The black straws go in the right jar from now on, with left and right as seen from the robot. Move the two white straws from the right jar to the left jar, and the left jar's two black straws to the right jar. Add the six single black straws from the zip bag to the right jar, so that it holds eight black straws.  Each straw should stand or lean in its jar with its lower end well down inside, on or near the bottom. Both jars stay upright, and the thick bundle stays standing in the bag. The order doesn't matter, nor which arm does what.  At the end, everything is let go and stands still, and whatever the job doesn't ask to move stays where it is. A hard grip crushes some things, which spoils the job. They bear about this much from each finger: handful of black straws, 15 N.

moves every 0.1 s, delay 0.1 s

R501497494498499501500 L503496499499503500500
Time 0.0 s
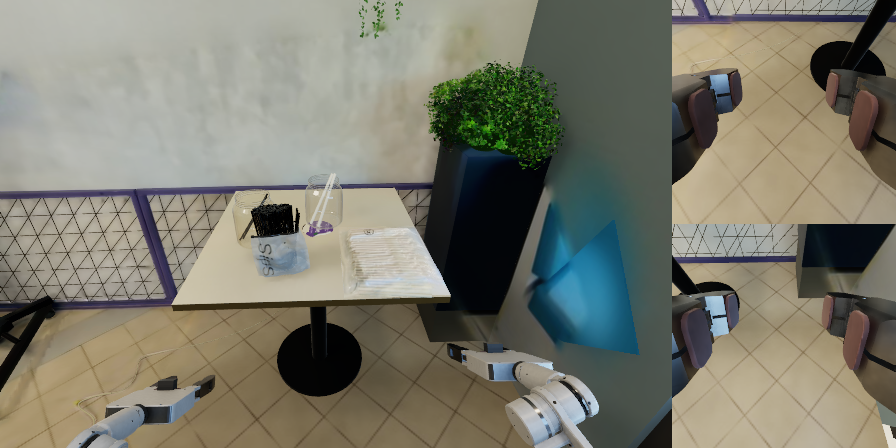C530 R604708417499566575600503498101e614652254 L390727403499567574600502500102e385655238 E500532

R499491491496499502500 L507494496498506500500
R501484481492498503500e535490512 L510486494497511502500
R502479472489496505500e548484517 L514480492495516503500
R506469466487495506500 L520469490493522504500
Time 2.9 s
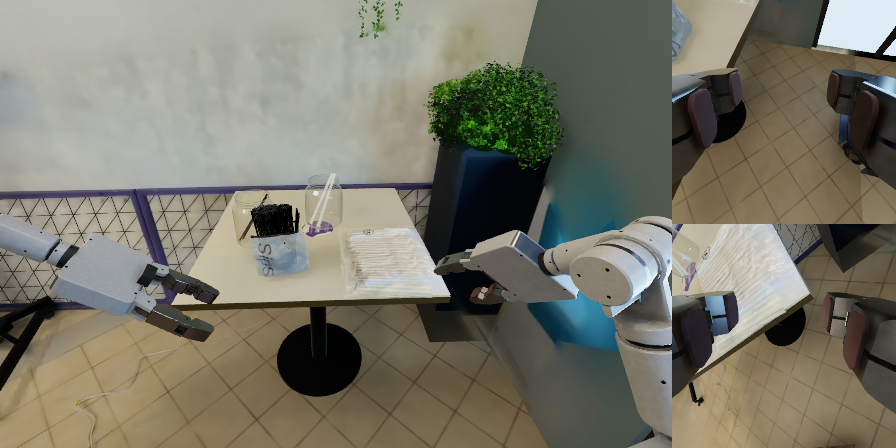C530 R579635410480571567577554466101e614628298 L427636383574565516520501402102e333598294 E500532

Re499499501
R500499501500502502500e501499501
R500499502499504504500e503499501
R499499503498505505500e505498501
R499499504498506507500e507498501
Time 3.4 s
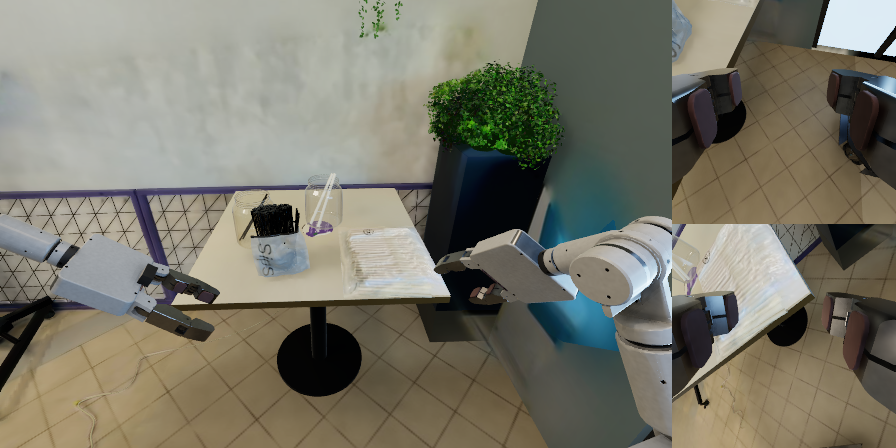C530 R578635410479571567573557463101e615628298 L427636384574565516520501402102e333598294 E500532

R499498504499507508500e509499499
R500498505498508510500e510498499
R499499505497509511500e511497500
R500499506497511512500e512497500
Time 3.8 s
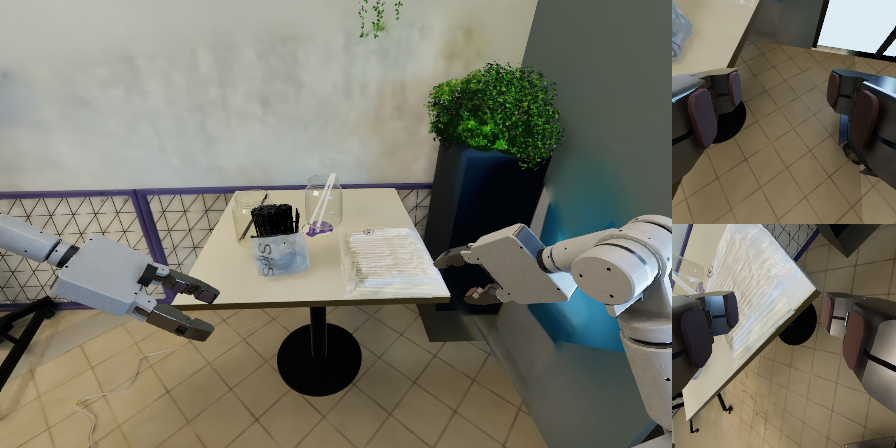C530 R578634412477570568560565453101e618627298 L427636383574565516520501402102e333598294 E500532

R500499506496512513500e513496499
R499499506495512515500e514496500
R499498506496513516500e515496499
R500500506495514516500e516496498
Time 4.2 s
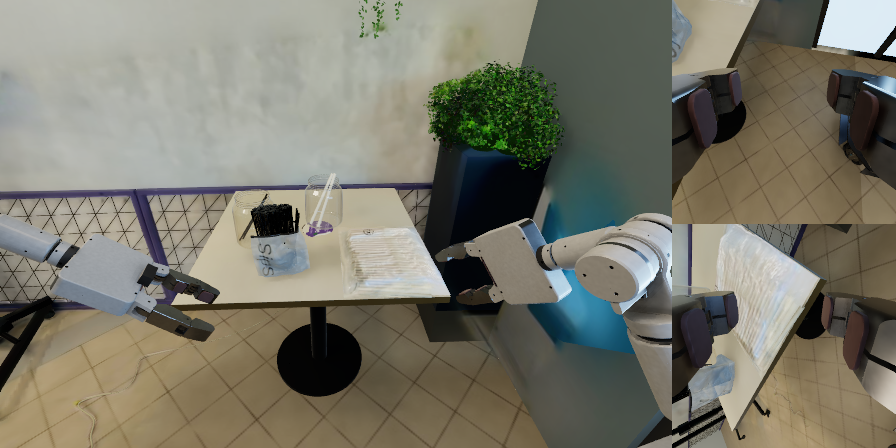C530 R577633415474569568535572440101e624625298 L427636383574565516520501402102e333598294 E500532

R501501505494514516500e516495499
R501500505494514517500e516495498
R500500505494514518500e516495498
R501501505493515518500e516494498
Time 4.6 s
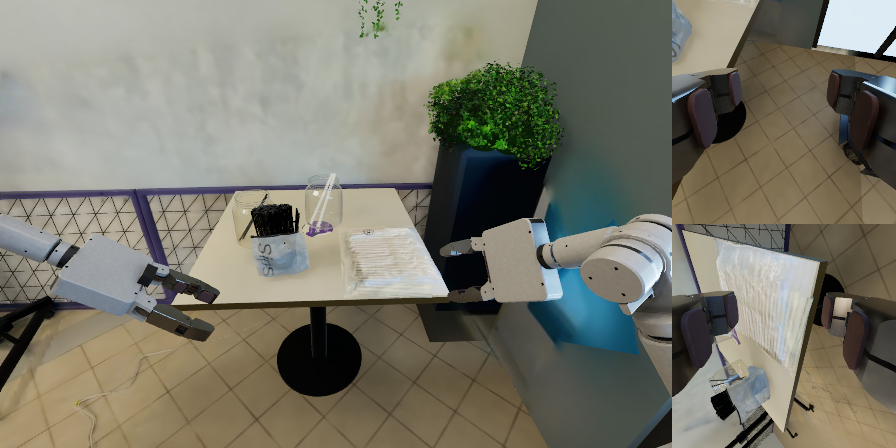C530 R576633417471568568502571430101e630624297 L427636383574565516520501402102e333598294 E500532

R502501505492515518500e516493498
R502501504492515518500e516493498
R503501504492515518500e516494496
R503502503492514518500e516494496
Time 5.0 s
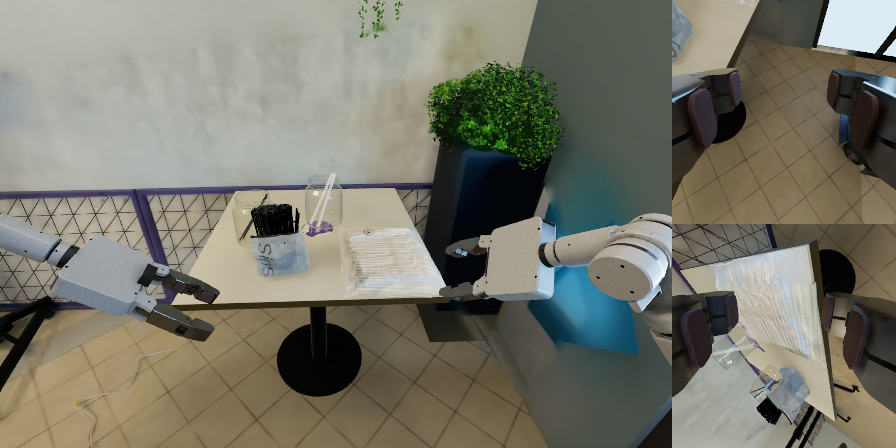C530 R576634419468567567466558426101e637621296 L427636383574565516520501402102e333598294 E500532

R503501503492514517500e515494496
R503502503492514517500e514494496
R503501503492514516500e513495496
R505502502492513515500e512494496
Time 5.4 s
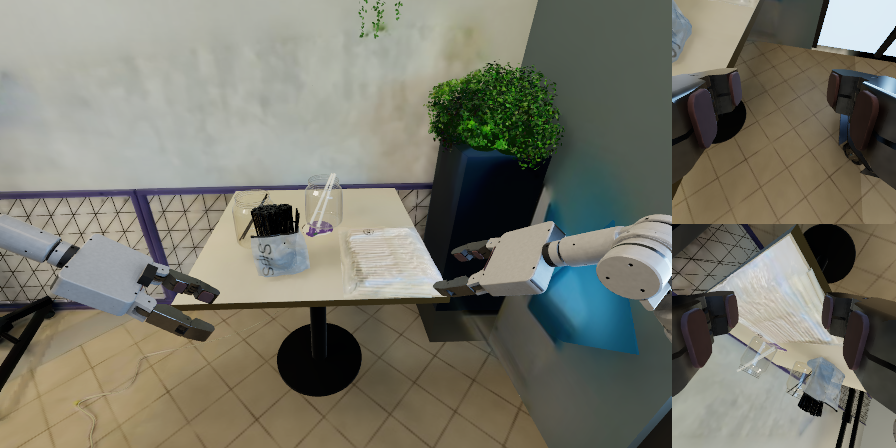C530 R576634420464566566438536431101e643619294 L427636383574565516520501402102e333598294 E500532

R504501502493512514500e512495496
R504501502494511513500e511495496
R503501501494509511500e509496497
R504501501494508510500e507496498
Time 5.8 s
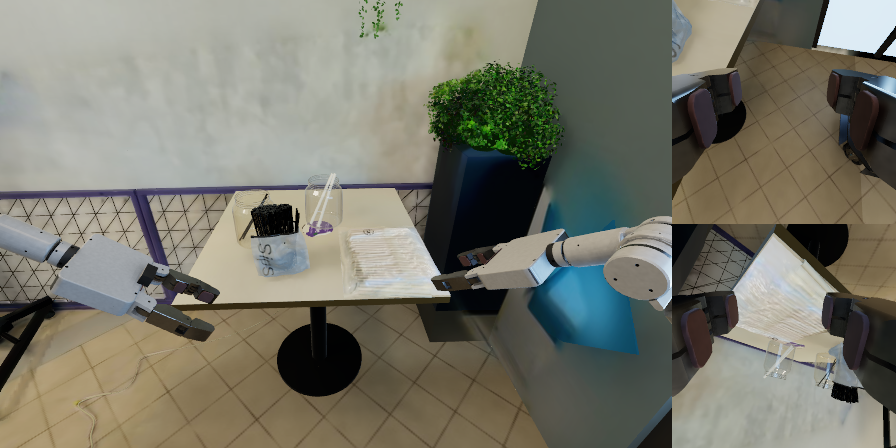C530 R577634421462565566421515440101e647617293 L427636383574565516520501402102e333598294 E500532

R503500502495507509500e506496498
R502500501497506506500e506497498
R502500501498504504500e504498498
R501500500499502503500e502499499
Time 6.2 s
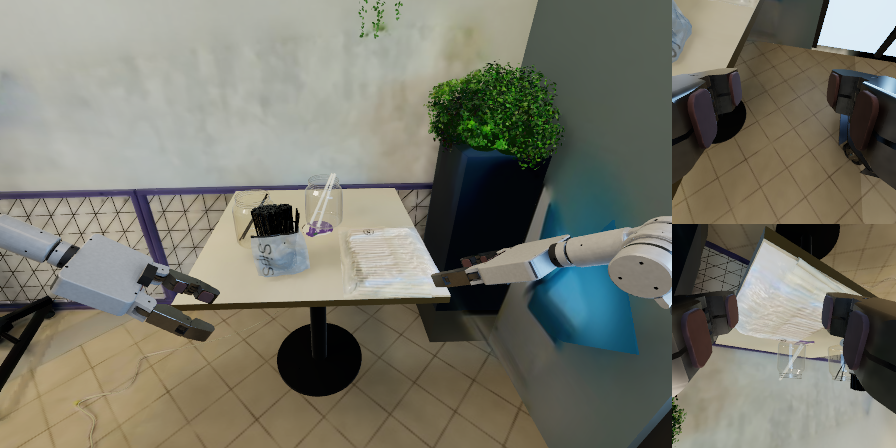C530 R578635421461565566415501448101e650615292 L427636383574565516520501402102e333598294 E500532

Re501500500
hold
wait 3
R500493500e499492501 L500493500e501492502
R500486500e499485501 L500486500e501485502
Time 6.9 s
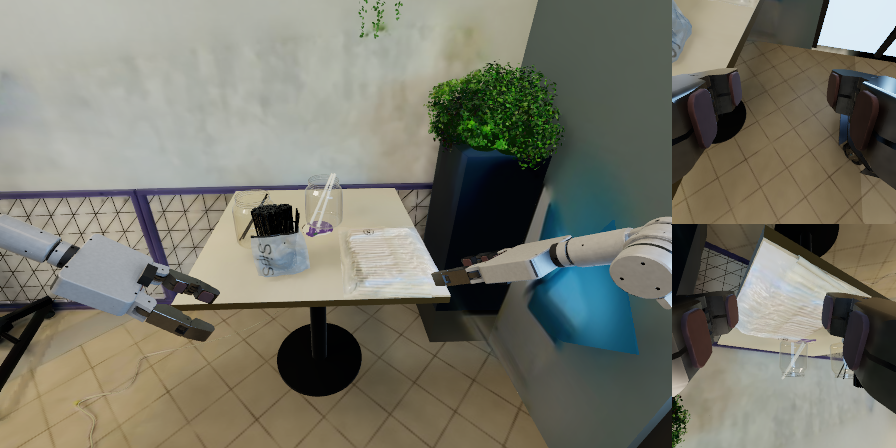C530 R578634421461564566414500449101e650615292 L427636383575565516520501402102e333597294 E500532

R500483501e498481500 L500483501e502481501
R500482500e498479499 L500481500e502479501
R500482500e499480501 L500482500e501480501
R500482500e498480500 L500483500e502480501
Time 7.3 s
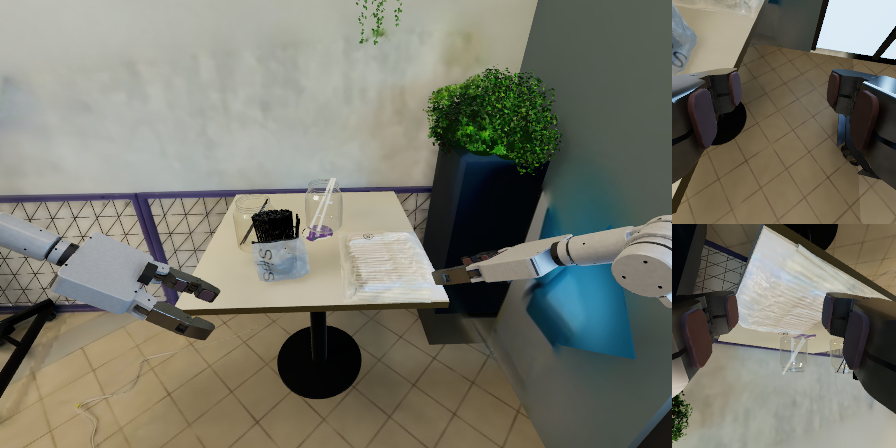C529 R580632423461564566414499449101e652613293 L429633386575565515519501402102e334596297 E500532

R499481500e498478499 L500481500e502479501
R499482500e499479500 L500482500e502480501
R500482500e497480499 L499482500e503480501
R501481499e497479499 L500481499e503479500
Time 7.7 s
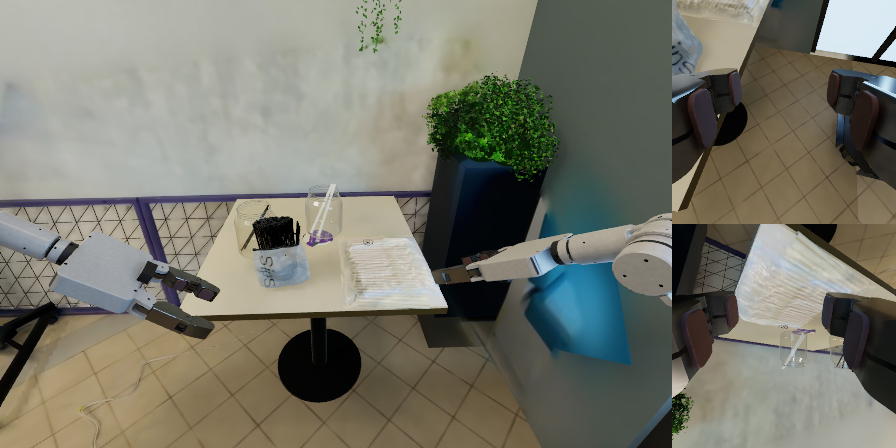C530 R576636422460564565414499448101e650617294 L426637383575565517521501402102e332600293 E500532

R500482500e498479500 L500481500e502479501
R499482500e497479499 L500483501e503480501
R500481500e497478498 L500482500e503478500
R500482500e498479499 L500482499e502479500
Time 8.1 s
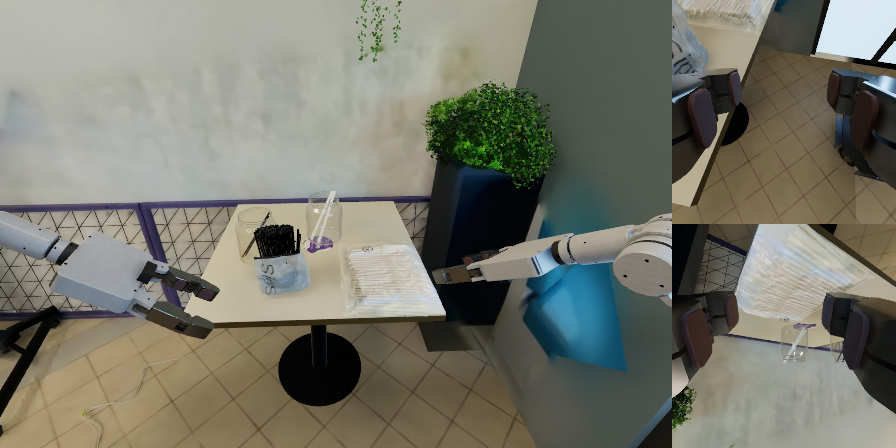C530 R579632423460564566414499449101e652613295 L428634386575565516520501402102e334596296 E500532

R500482500e497479498 L499483500e503480500
R500481500e497478498 L500481500e504478501
R499482500e497479499 L500481500e503479501
R499482500e498480500 L500482500e502479501
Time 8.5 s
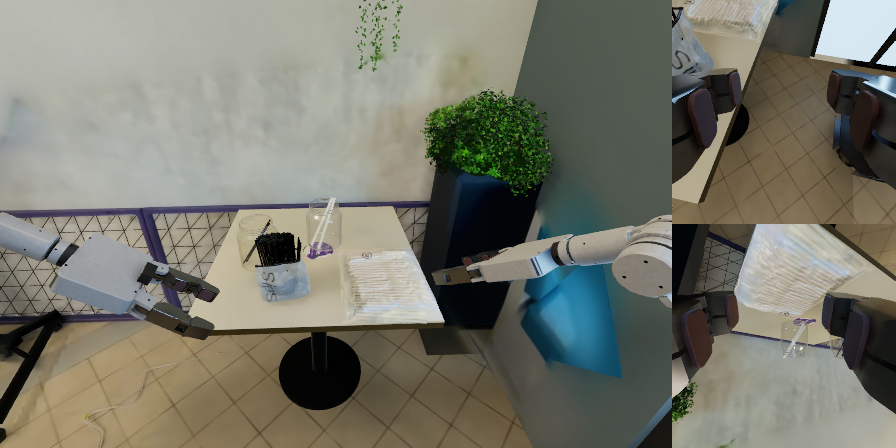C529 R579628421462564566413499450101e649609291 L427630386575564515519501402102e331592297 E500532

R500482500e498480499 L500483501e503480501
R500481500e498478498 L500481500e503478501
R500482500e498479500 L500481499e502479501
R500482500e497480498 L499483500e503480500
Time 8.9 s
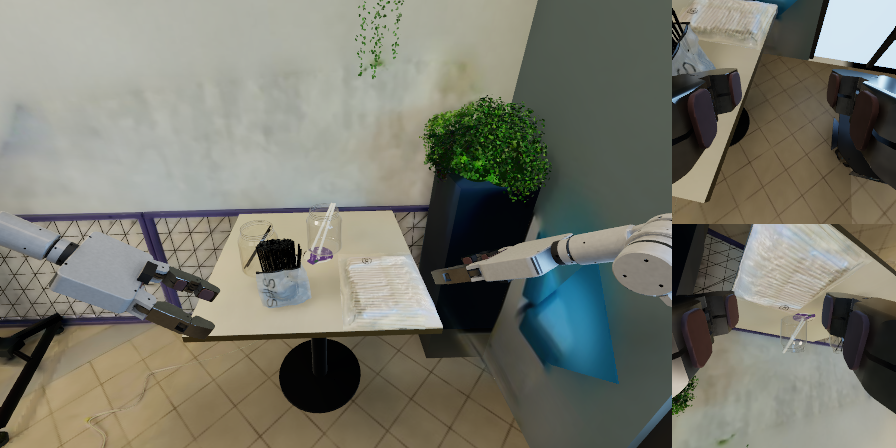C529 R579631423460564566414499449101e652612294 L428633385575564516520501402102e333595296 E500532

R500482499e497478498 L500482500e503478501
R500482500e498479499 L500482500e502479501
R500482500e499480501 L500481500e502480502
R500482500e498480500 L500482500e503480501
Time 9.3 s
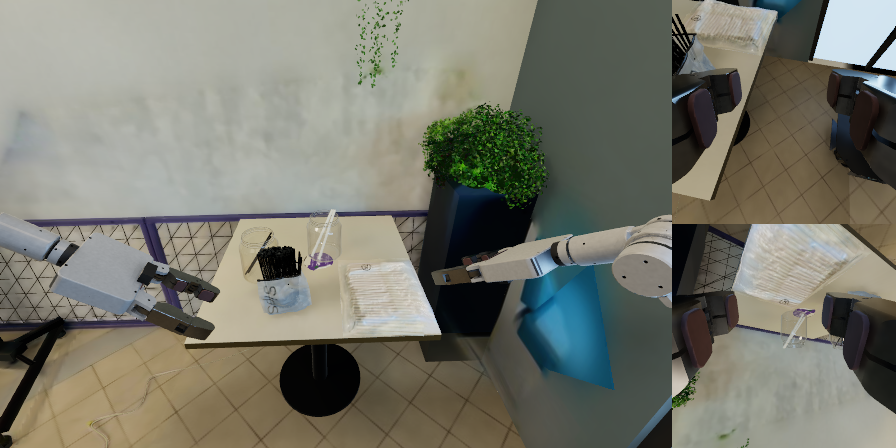C530 R580635421460564566414499448101e653616292 L429637382575565516521501402102e335599292 E500532

R500482500e498479499 L500482500e502479501
R500482500e498479500 L500482500e502479501
R500482500e497480499 L500483500e503480501
R500484500e497481499 L500484500e503482501
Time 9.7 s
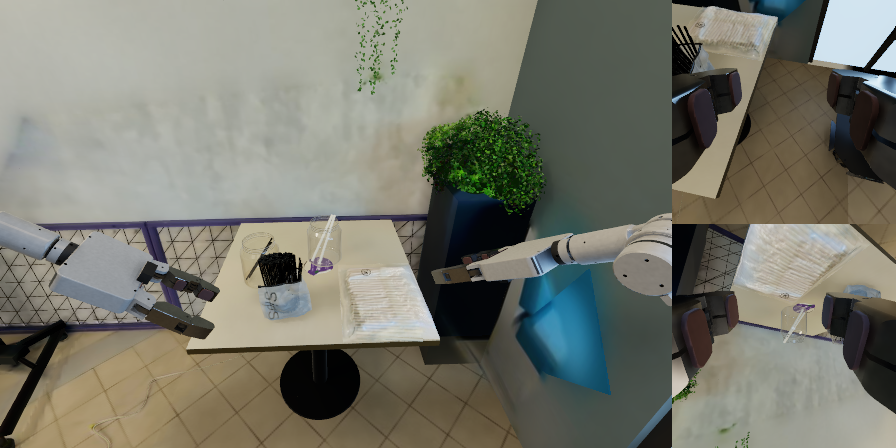C529 R578629425460564566414499448101e652611297 L427631386575565516521501402102e333594296 E500532

R499492500e498489500 L500492500e502489501
R500498500e498495499 L500498500e502495501
Re498496499 Le503497501
Re497496499 Le503497501
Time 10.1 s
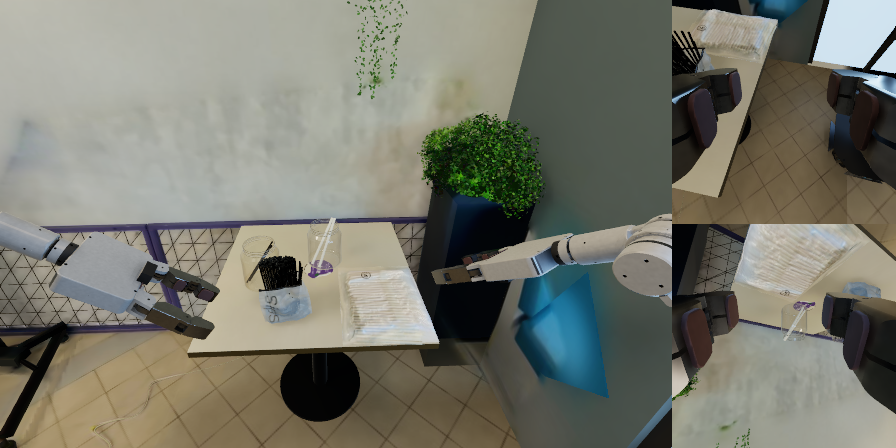C530 R576633422461564566414499449101e648614292 L425635385575565515520501402102e330597296 E498534

Re497496499 Le503496501
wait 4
E406617
E406617
E447576
E489521
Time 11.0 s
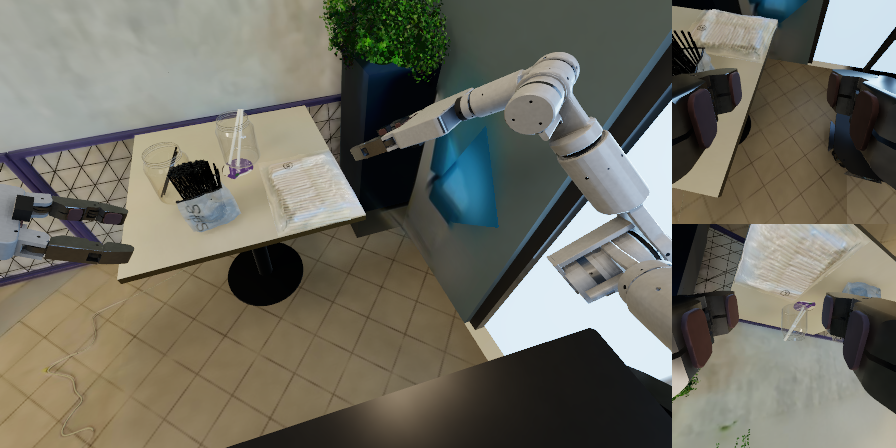C547 R522625437444564552431499427101e627606333 L387626359567565536546501411102e321588247 E483552

hold
hold
B505502500
B509505500
B513507500
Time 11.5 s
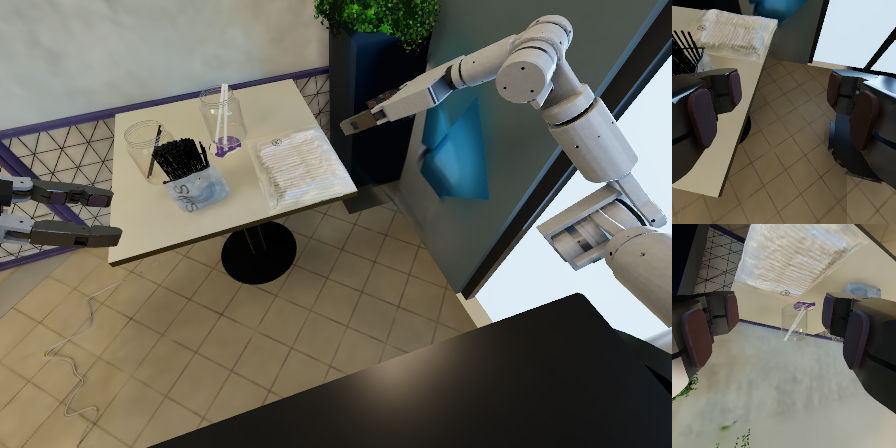C553 R516624434441564550435499424101e626605335 L385625349566565539551501414102e324588234 E481555

B516509501
B517509501
B518509501
B518509501
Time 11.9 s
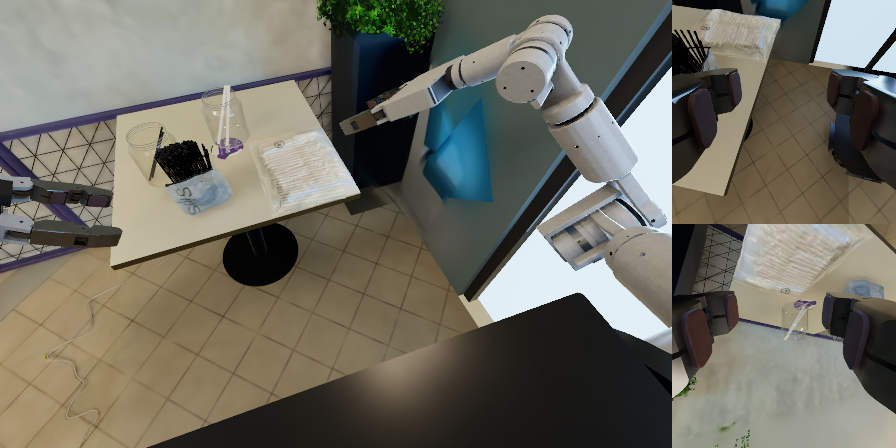C553 R514626437441564549435499424101e625607339 L383627352565565539551501414102e323590237 E481555

B518510502
B518510502
B518510502
B518510502
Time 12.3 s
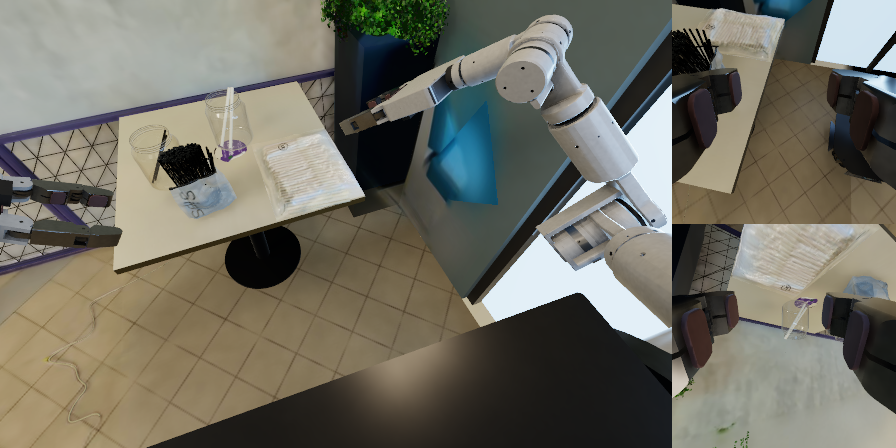C553 R515628438441564549435499424101e625609340 L384630353565565539551501414102e324592238 E481555

B517509502
B517509502
B517509502
B518509502
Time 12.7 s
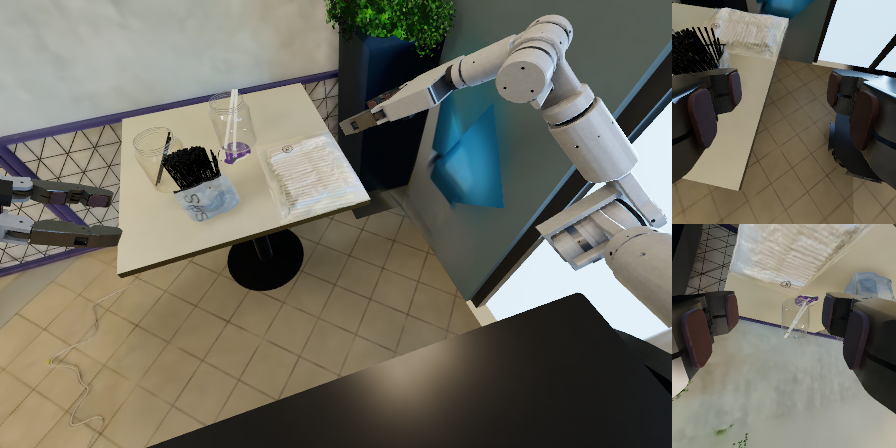C553 R517626437442564550434499425101e626608337 L385628353566565538550501413102e323590239 E481555

B518510501
B518510501
B518510502
B518510502
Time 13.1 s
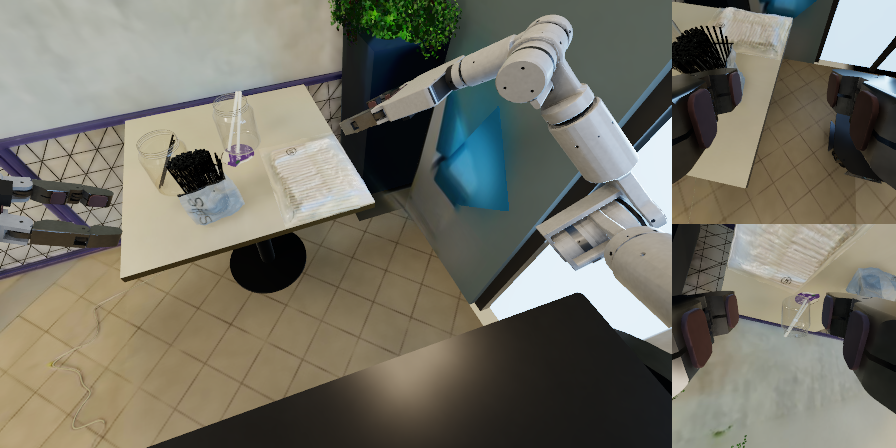C553 R513629437441564549436499424101e624610339 L383630351565565540551501414102e323592236 E481555

B517509502
B517509502
B517509502
B518509502
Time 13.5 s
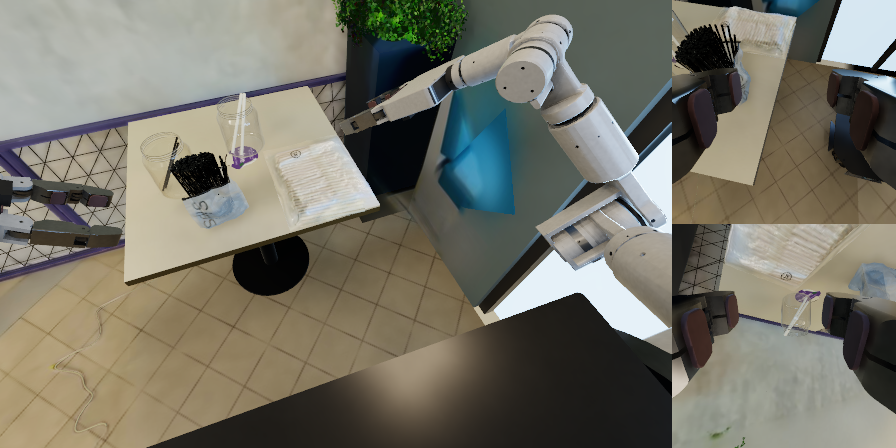C553 R516629440442564550435499424101e625610341 L384631356566565539550501414102e323593241 E481555

B518510502
B518510502
B518510502
B518510502
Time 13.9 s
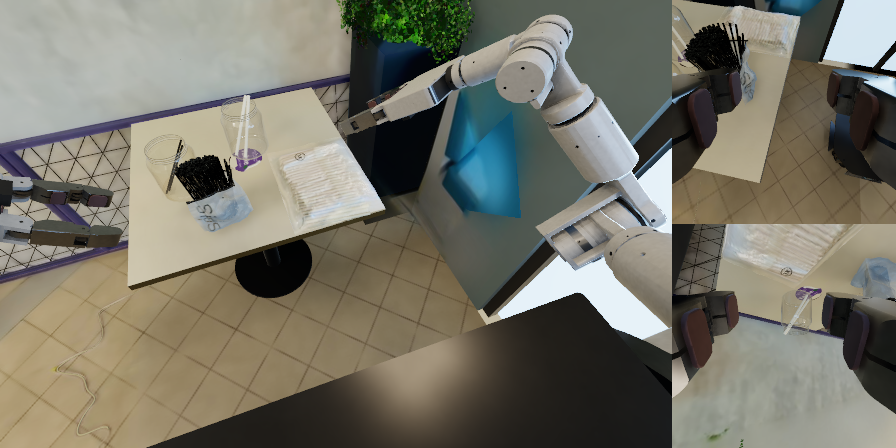C553 R512628435441564549435499424101e622609336 L381629350566565539551501414102e321592235 E481555

B518509502
B518509501
B517509501
B517509502
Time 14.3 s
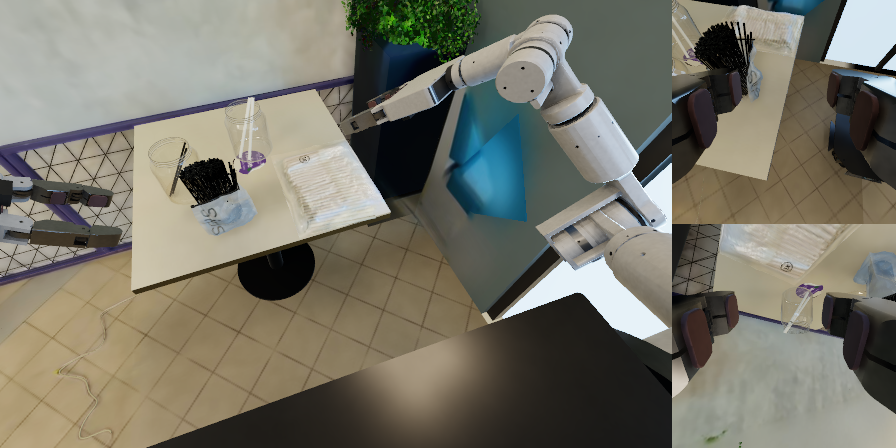C553 R515626436441564549435499424101e625607338 L384627351565565539551501414102e324590235 E481555

B517510502
B517510502
B518510502
B518510502
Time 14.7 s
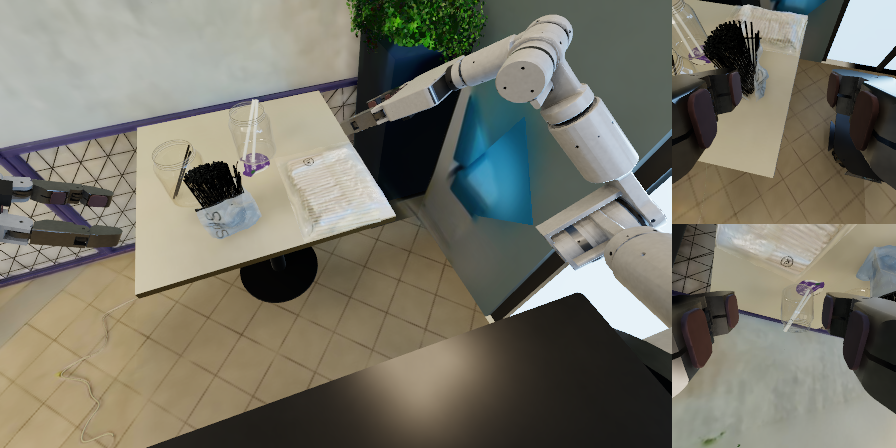C552 R517628441441564549436499423101e629609343 L387629354565565540552501414102e328592239 E481555

B518509502
B518509502
B518509502
B517509502
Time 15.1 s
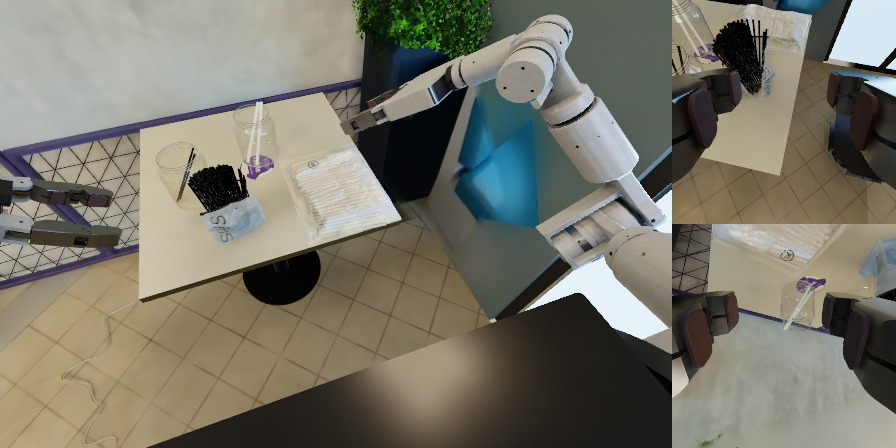C553 R513629436442564550435499424101e622610337 L381630352566565539550501414102e320593237 E481555

B517510501
B517510502
B518510502
B518509502
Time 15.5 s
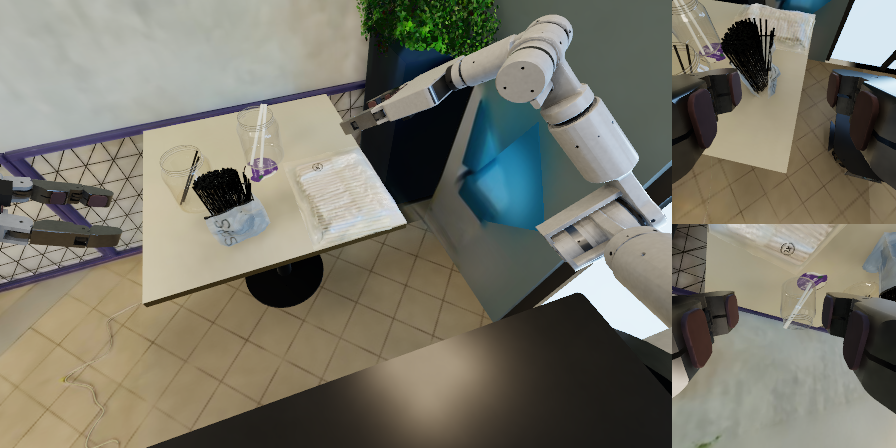C553 R516624435442564550435499424101e625605336 L384625352566565539550501414102e323588237 E481555

B518509502
B518509502
B518510502
B518510502
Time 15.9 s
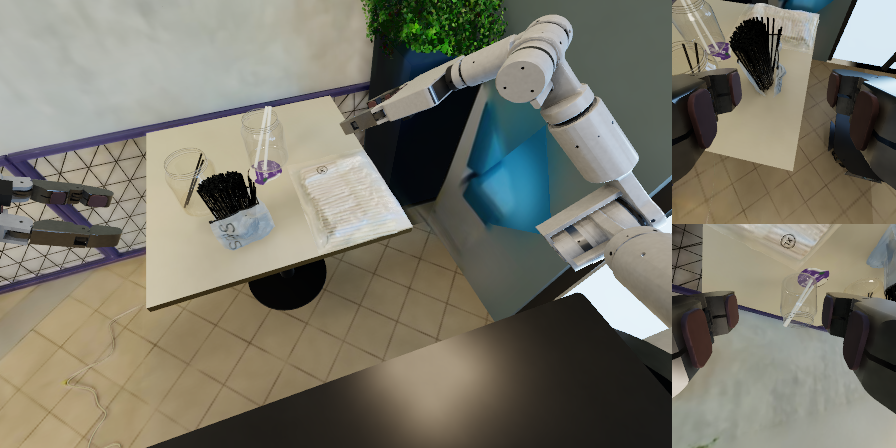C553 R514626437442564550435499424101e624607337 L383627353566565539550501414102e322590238 E481555

B518510502
B517509502
B517509501
B517509501
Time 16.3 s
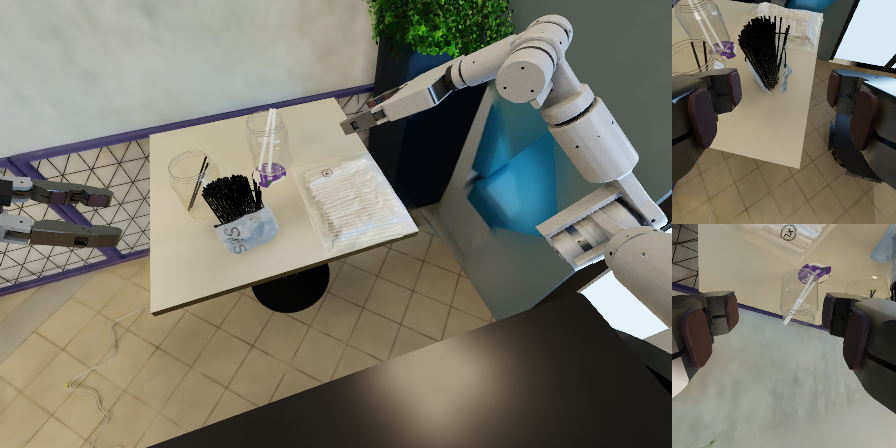C553 R512626431442564550435499424101e622607332 L381628347566565539551501414102e320590232 E481555

B517509502
B518510502
B518510502
B518510502
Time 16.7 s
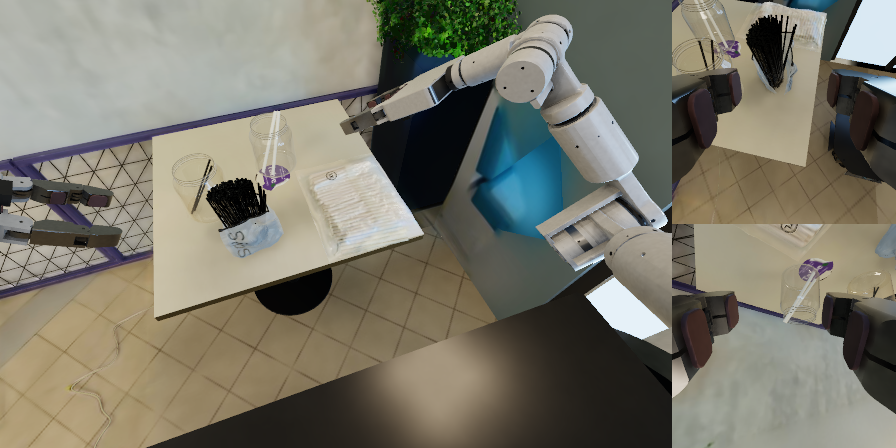C552 R518626440442564550434499425101e627607340 L386627357566565538550501413102e324590242 E481555

B518510502
B518509502
B518509502
B517509502
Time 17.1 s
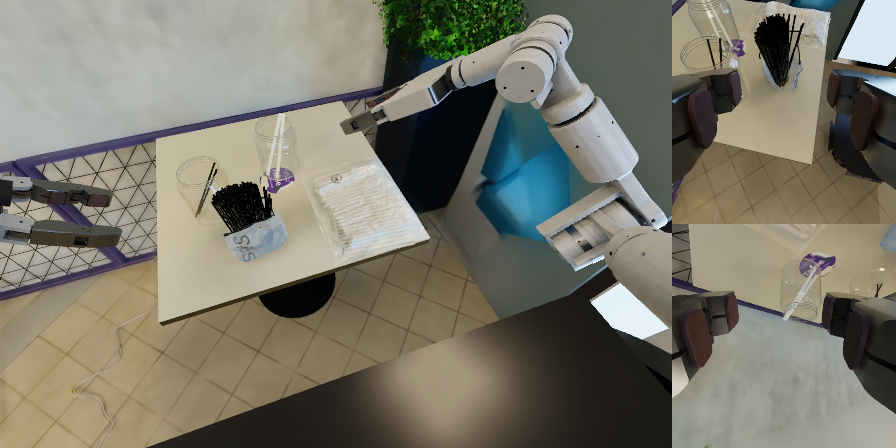C552 R516623437441564549435499424101e627604339 L385625352566565539551501414102e325587237 E481555

B517509501
B517510501
B518510502
B518510502
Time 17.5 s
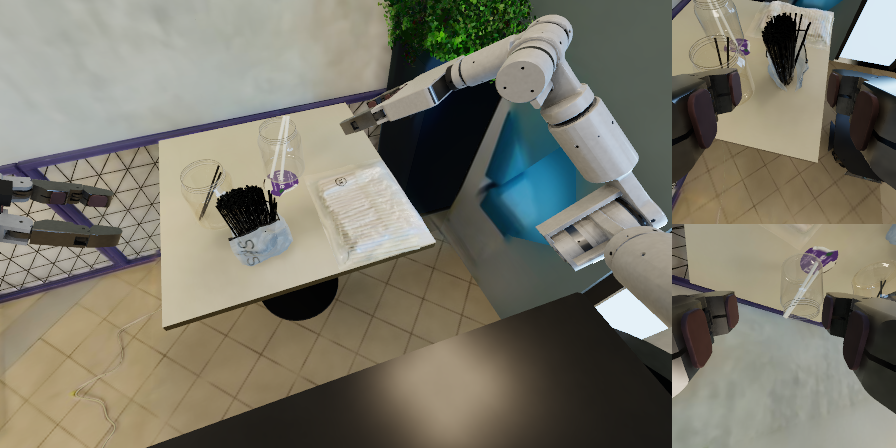C553 R516631436442564550434499424101e626612337 L384632353566565539550501413102e323595238 E481555

B518509502
B518509502
B518509502
B517509502
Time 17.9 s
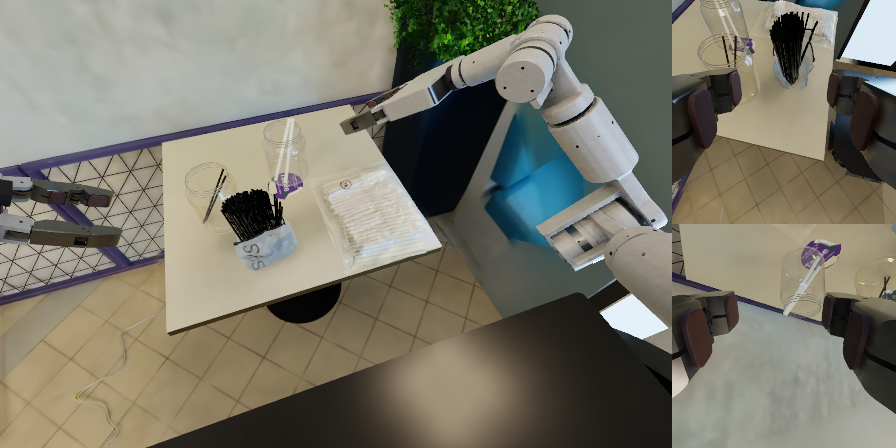C553 R518627437442564550434499424101e627608337 L386628353566565539550501413102e325591238 E481555

B517510502
B517510502
B518510502
B518510501
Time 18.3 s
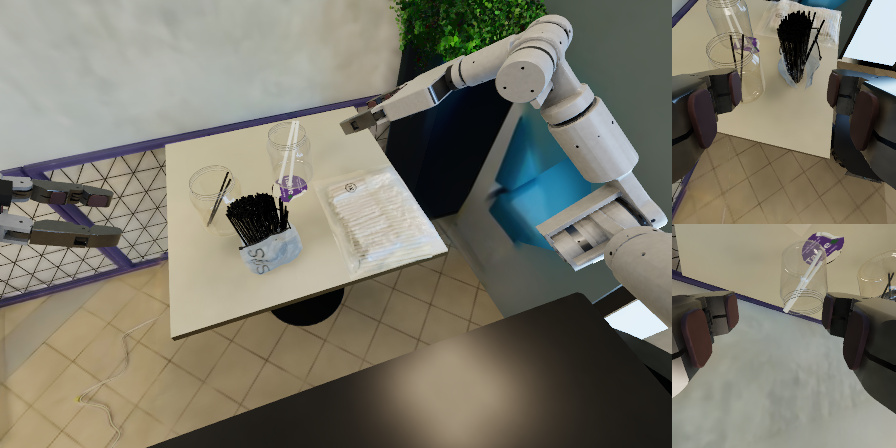C554 R513629434440564548437499423101e625610337 L384630346565565541553501415102e326592230 E481555

B518509502
B518509502
B518509502
B518509502
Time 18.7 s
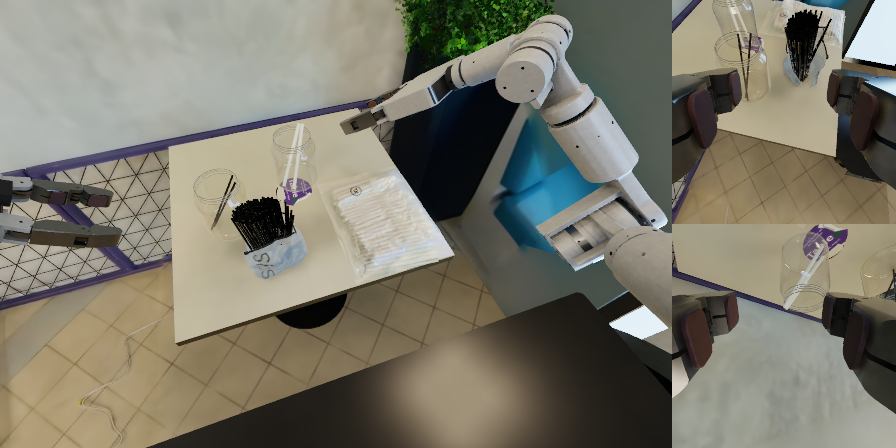C553 R516625436442564550435499424101e626607337 L385627352566565539550501414102e323589237 E481555

B518510502
B517510502
B517510501
B517509501
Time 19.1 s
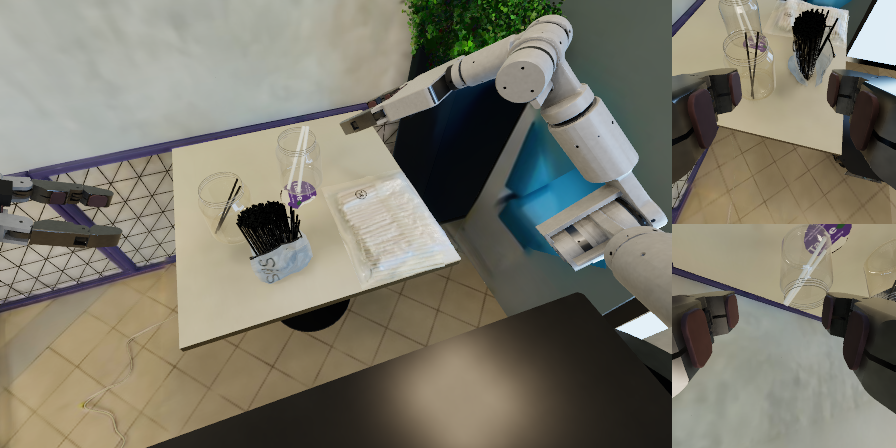C553 R517627433442564550434499425101e626609333 L385629350566565538550501413102e323591235 E481555

B518509502
B518509502
B518509502
B518510502
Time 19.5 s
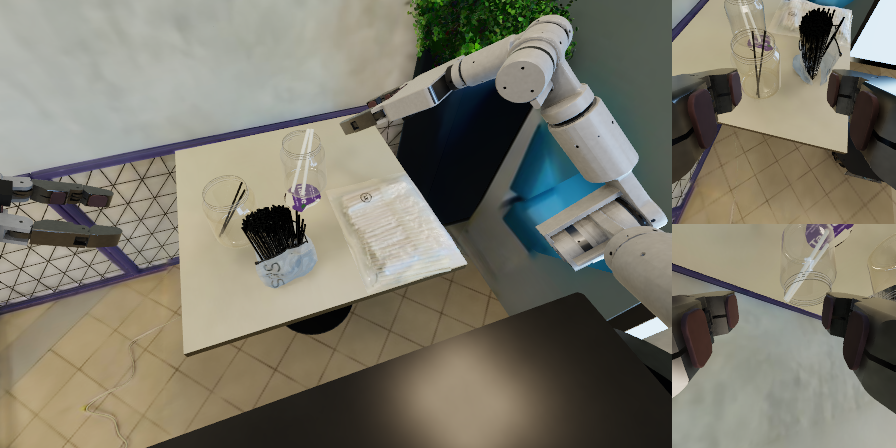C553 R514627438442564550434499425101e624608338 L383629354566565539550501413102e321591239 E481555

B517510502
B517510502
B518510502
B518509502
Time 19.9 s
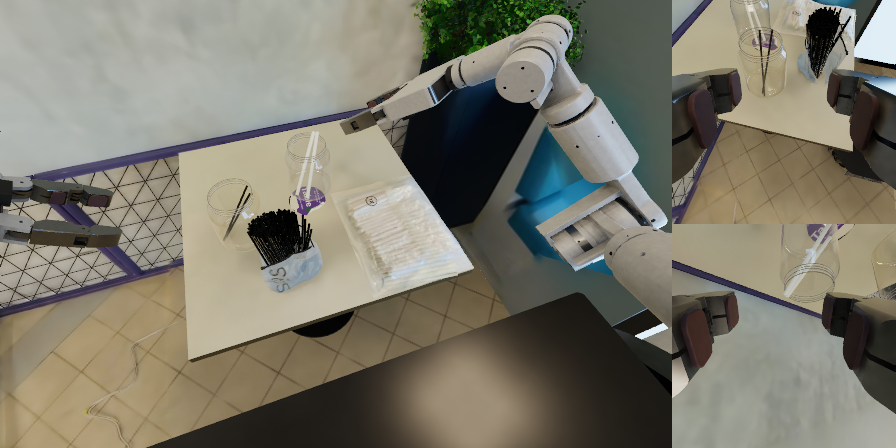C553 R517625438442564550435499424101e627606339 L386626354566565539550501414102e325589239 E481555

B518509501
B518509501
B518509502
B517509502
